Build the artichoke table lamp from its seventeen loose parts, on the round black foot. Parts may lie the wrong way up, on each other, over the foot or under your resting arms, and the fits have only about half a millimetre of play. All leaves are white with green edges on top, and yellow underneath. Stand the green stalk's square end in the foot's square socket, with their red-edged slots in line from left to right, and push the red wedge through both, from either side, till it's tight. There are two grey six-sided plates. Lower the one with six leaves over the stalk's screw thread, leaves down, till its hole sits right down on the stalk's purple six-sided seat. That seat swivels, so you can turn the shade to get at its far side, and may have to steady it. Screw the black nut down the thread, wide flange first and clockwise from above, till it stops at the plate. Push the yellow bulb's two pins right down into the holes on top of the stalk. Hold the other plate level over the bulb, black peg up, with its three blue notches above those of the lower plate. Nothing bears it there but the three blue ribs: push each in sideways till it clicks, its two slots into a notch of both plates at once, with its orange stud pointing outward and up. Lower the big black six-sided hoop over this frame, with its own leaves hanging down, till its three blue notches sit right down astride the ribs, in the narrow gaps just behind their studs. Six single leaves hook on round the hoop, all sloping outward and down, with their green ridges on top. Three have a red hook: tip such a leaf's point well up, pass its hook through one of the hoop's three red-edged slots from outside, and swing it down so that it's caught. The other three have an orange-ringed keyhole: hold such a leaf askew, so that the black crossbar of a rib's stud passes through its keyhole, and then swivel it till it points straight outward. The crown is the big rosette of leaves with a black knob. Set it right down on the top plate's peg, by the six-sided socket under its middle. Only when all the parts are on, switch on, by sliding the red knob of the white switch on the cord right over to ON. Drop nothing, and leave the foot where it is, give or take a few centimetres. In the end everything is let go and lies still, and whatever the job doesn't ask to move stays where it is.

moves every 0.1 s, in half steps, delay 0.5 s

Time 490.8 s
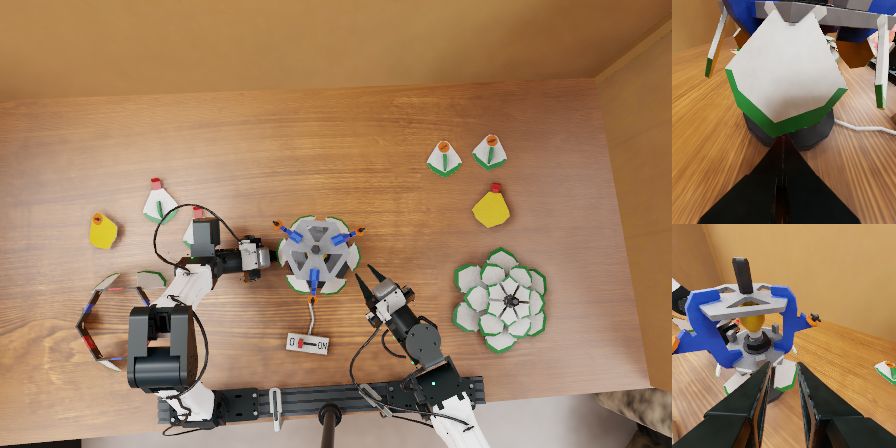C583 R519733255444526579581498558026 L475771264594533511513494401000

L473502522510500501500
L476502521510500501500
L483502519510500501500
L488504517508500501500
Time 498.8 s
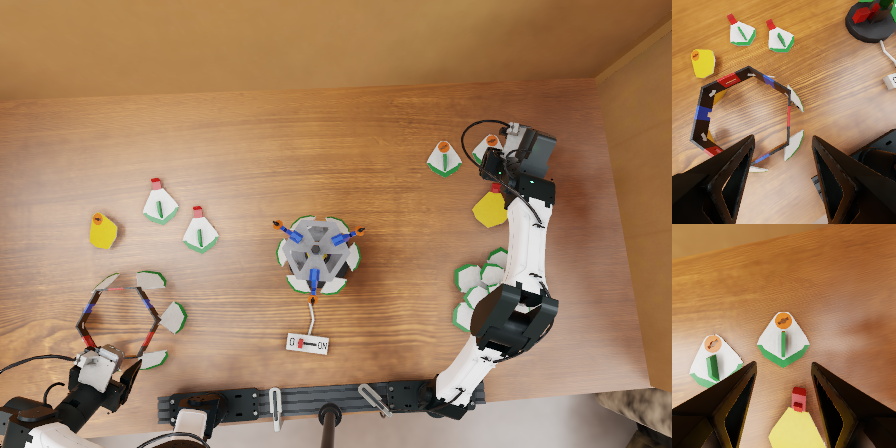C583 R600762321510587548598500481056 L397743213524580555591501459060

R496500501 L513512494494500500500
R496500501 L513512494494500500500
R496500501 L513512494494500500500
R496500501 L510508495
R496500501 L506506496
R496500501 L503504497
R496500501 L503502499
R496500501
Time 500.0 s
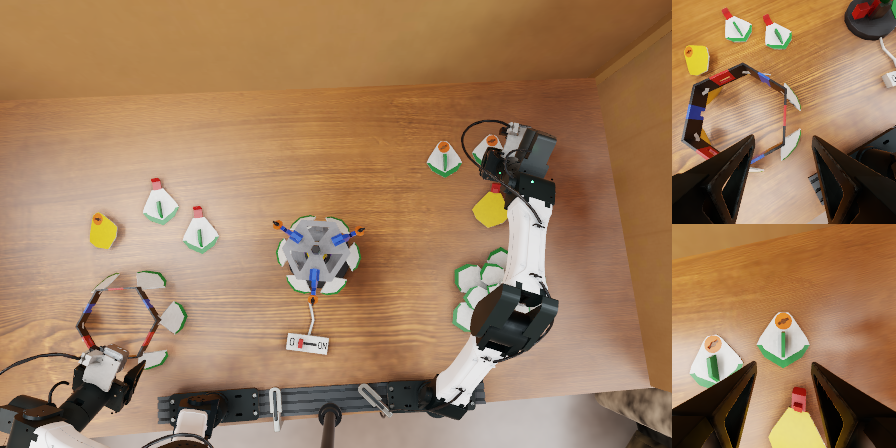C583 R600762321510587548598500481056 L398744212524581553591500459060

R496500501 L519534513495498496495
R496500501 L514530513496496499495
R496500501 L516530516497498497495
L514526513495498496495
L510516508497498497495
L509514505497496497495
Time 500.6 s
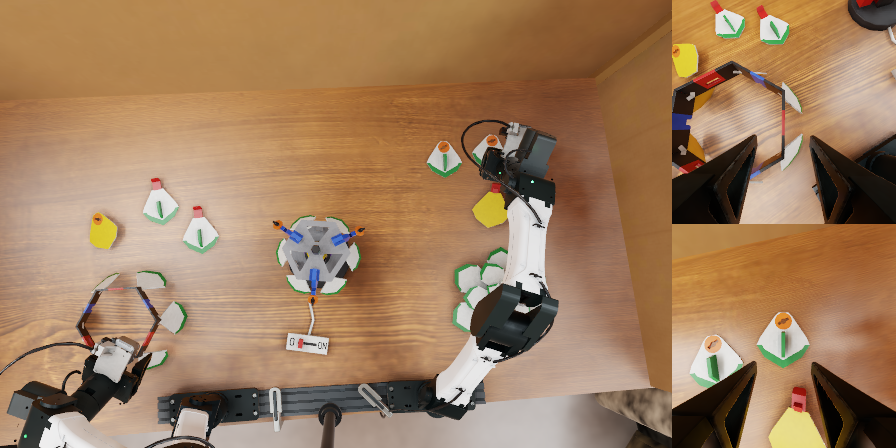C583 R600762321510587548598500481056 L400751215524583551590501456053

L506514506499498497495
L506516506499498497495
L506516506499498497495
L507512505499498497495
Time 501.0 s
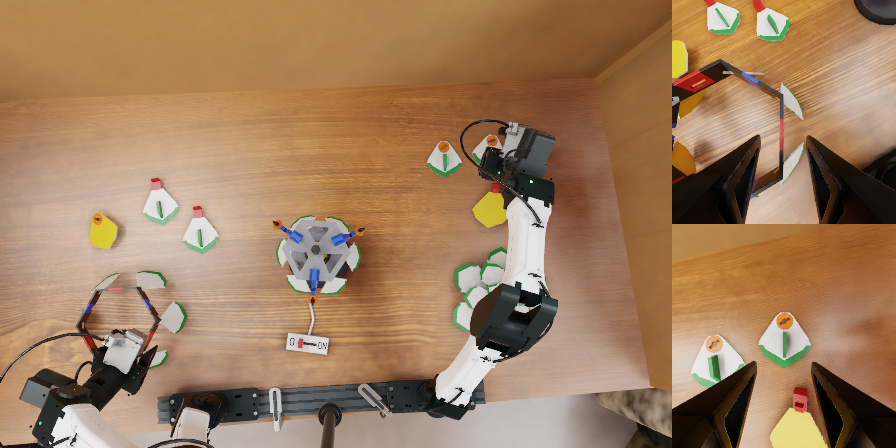C583 R599762322509587548598500481056 L402755218524583550590501456046

L506508502499500497495
L502504501499500497495
L499500502501500498495
L499498504503500497495
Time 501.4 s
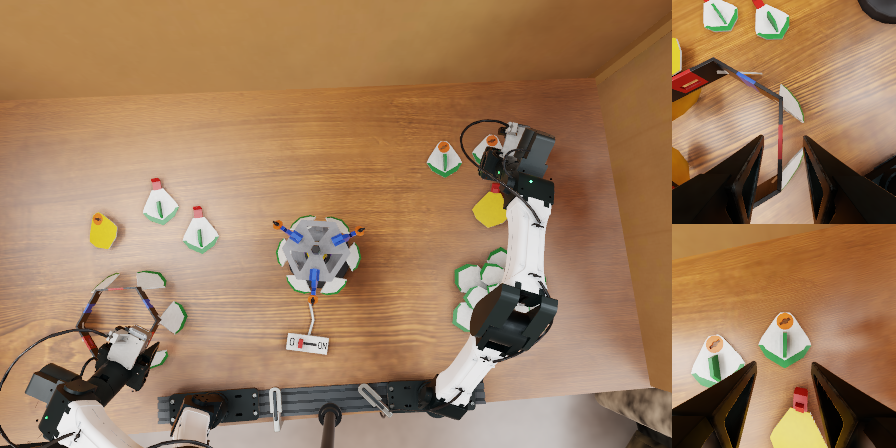C583 R599762322509587548598500481056 L403757219523583550590501457039

L497498503503500497495
L499498504
L499498504
L498498506
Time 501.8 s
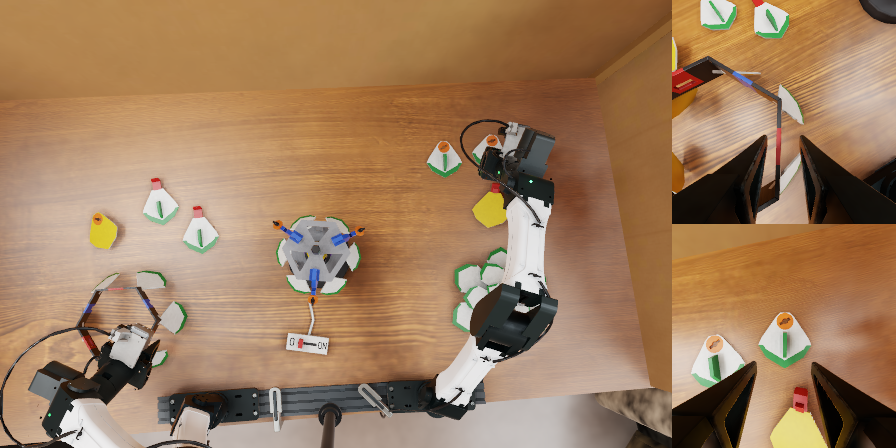C583 R599762322509587548598500481056 L403758219524583550590500457032

L498498506
L500498506
L501496504
L499496504
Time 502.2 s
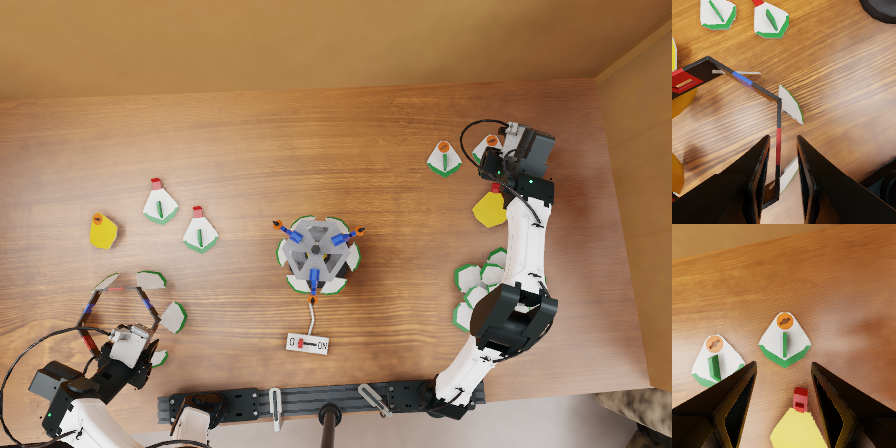C583 R599762322509587548598500481056 L403758219524583550590500457027

L498496506
L498496506
L498498506
L498496506
L498496506
L498496506
L498496506
L498496506
L498496506
L498496506
L496496505
L497496503
L497496503
L495496502
L495496502
L495496502
L495496502
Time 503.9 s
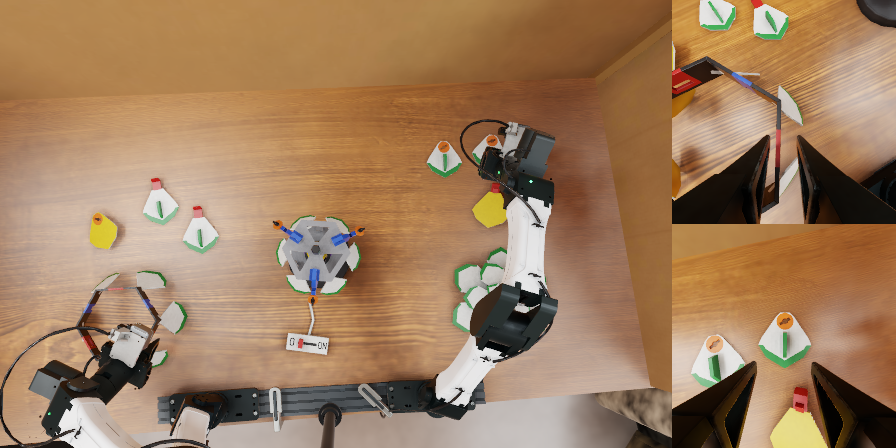C583 R599762322509587548598500481056 L403758219525583550590499457027

L495496502501500503474
L495496502501500503474
L497496501501500503492
L497496501
L497496501
L497496501
L497496501
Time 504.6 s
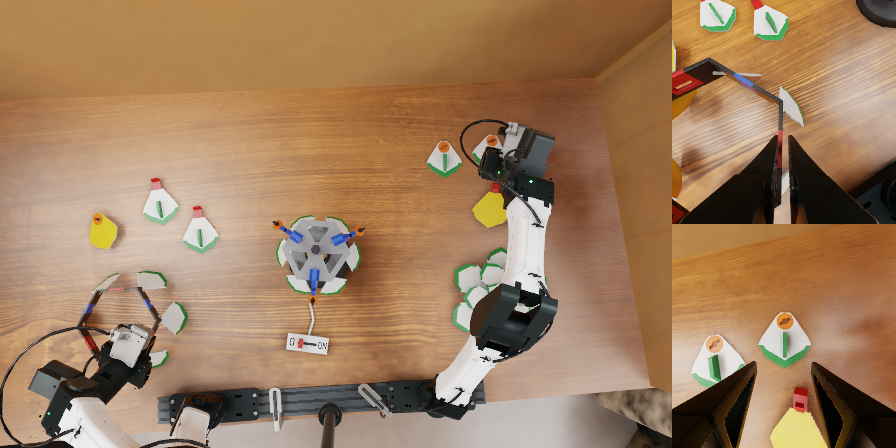C583 R599762322509587548598500481056 L403758220525583550590499457004

L497496501
L497496501
L497496501
L497496501
L497496501
L497496501
L497496501
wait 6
L499490497
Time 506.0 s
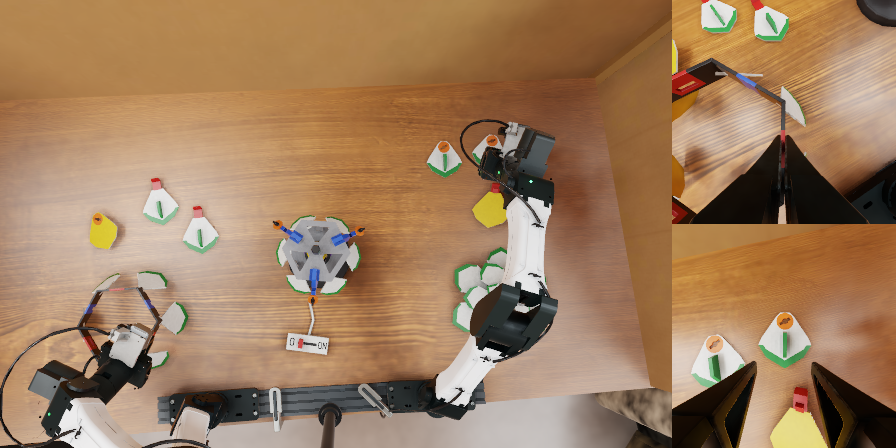C583 R599762322509587548598500481056 L403758220524583551590500457004

L499480497
L504448499
L510422501
L528400512
L544394520501502503498
L562396524
L567400526
L574406526499496497498
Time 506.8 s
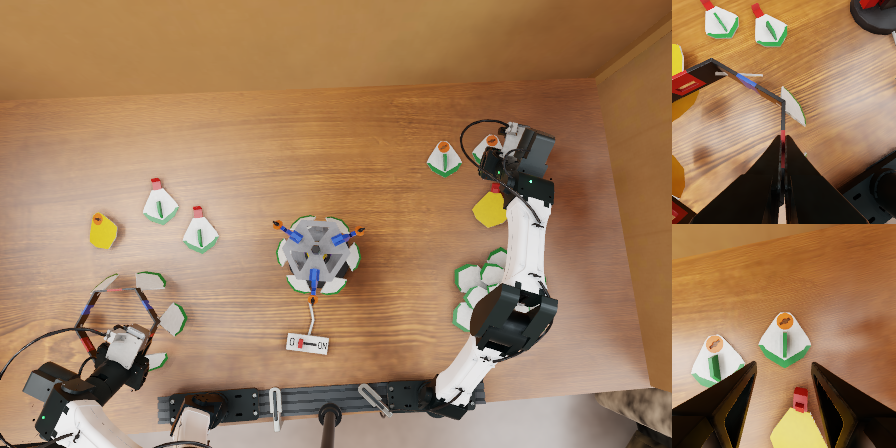C583 R599762322509587548598500481056 L404752219525583550590499457004

L579410528498494495498
L584418527494492494497
L586422528492490493497
L586430526490486492498
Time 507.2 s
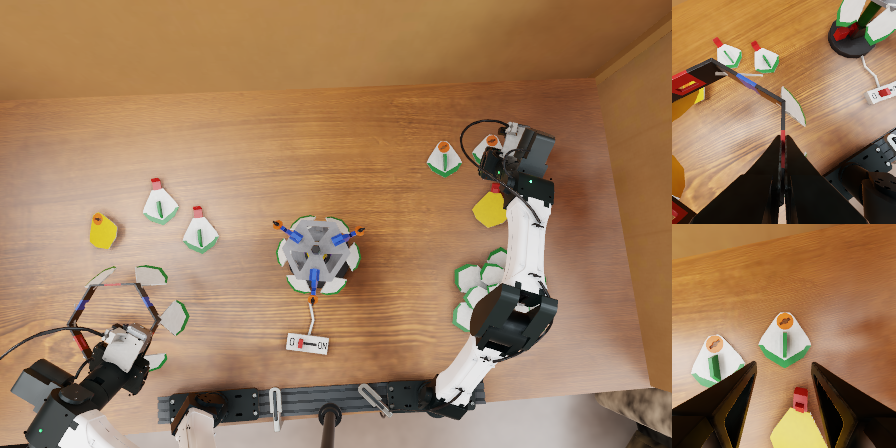C583 R599762322509587548598500481056 L412733223525583551588502453004

L586434526488484492497
L583440529487480494497
L580442538489478496497
L580450545489476500497
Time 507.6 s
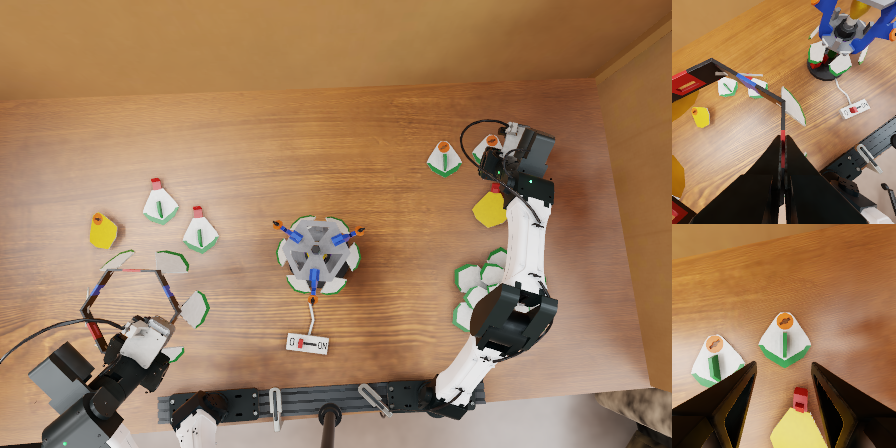C583 R599762322509587548598500481056 L430714229528581551584505446004

L580454549490476503497
L581456554492476504497
L582460556494476504497
L588468558496478505498
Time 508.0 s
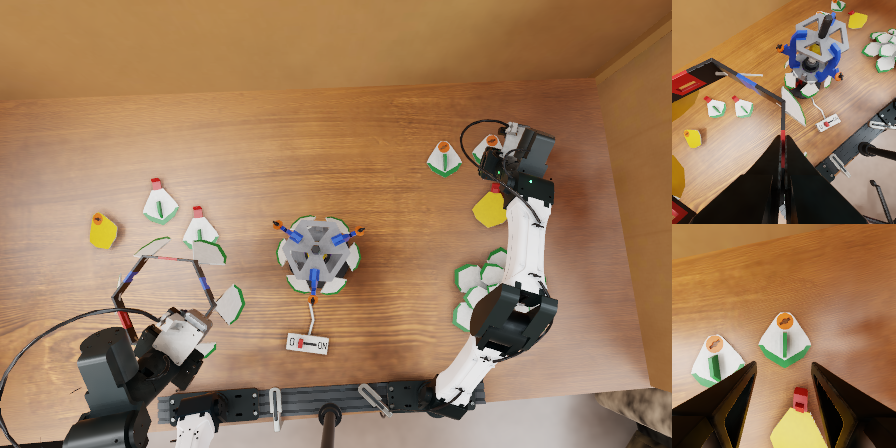C583 R599762322509587548598500481056 L450700232534581548581501442004

L592474557501480504497
L595482561506482502498
L598488559508484501497
L601506563508486503497
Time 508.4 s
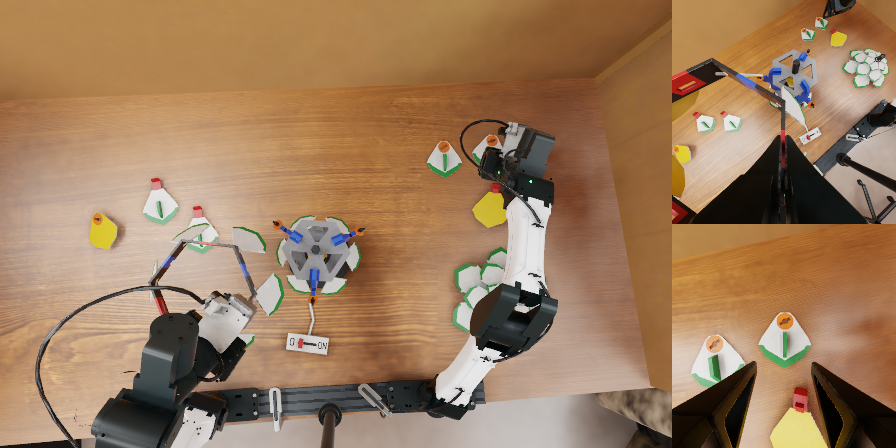C583 R599762322509587548598500481056 L466691237536581546581498441004

L605522564504486506498
L592554559498488512497
L580576557494488517497
L546588545497488516497
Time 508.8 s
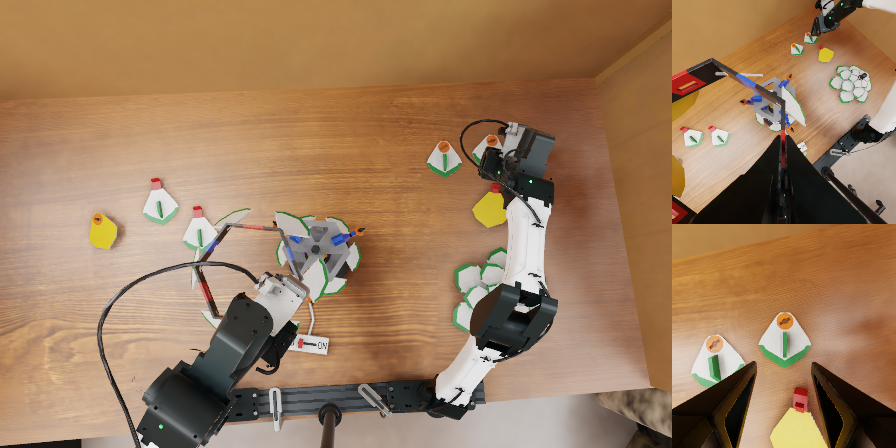C583 R599762322509587548598500481056 L486685243538580546581495441004

L523588538502490511497
L495586521502490513497
L480574510502492513498
L477548507505492510497
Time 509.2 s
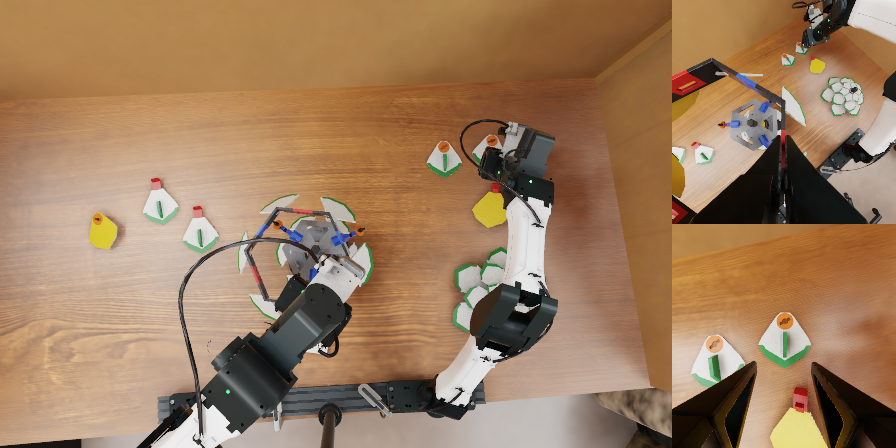C583 R599762322509587548598500481056 L506690250537582544581494442004

L477536505506494508497
L478530507506494508497
L480530508505494510497
L483528507505494510497
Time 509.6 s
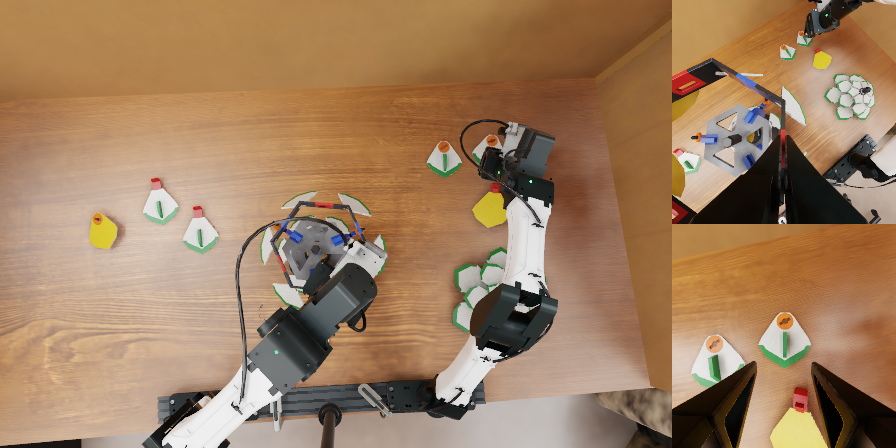C583 R599762322509587548598500481056 L512704255535583543582494443004

L483524507505494510497
L480522508506494508497
L480520510506494508497
L480518508506494508497
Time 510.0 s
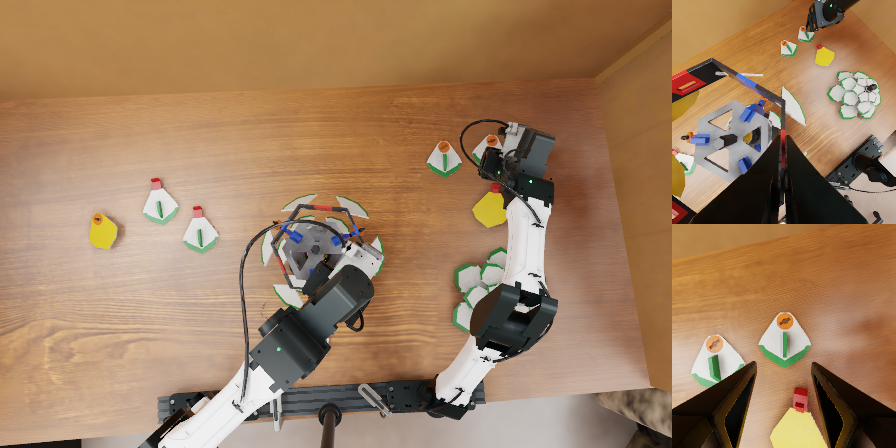C583 R599762322509587548598500481056 L511707254536583543582494443004

L483514507506494508497
L483514507506494508497
L483512507506494508497
L481512506506494508497
